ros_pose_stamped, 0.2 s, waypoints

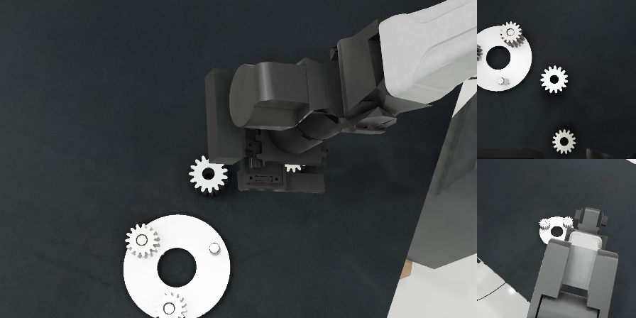R 279 119 106, 37 16 -91, 39 -92 0, 74. Camera 258 347 916, 9 -24 -97, -94 -34 0
pose: {position: {x: 0.2786, y: 0.1194, z: 0.1057}, orientation: {x: -0.958, y: -0.197, z: -0.203, w: 0.039}}
gripper: {position: 0.0740}

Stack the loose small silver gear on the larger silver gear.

pose: {position: {x: 0.2677, y: 0.1106, z: 0.0832}, orientation: {x: -0.966, y: -0.194, z: -0.168, w: 0.033}}
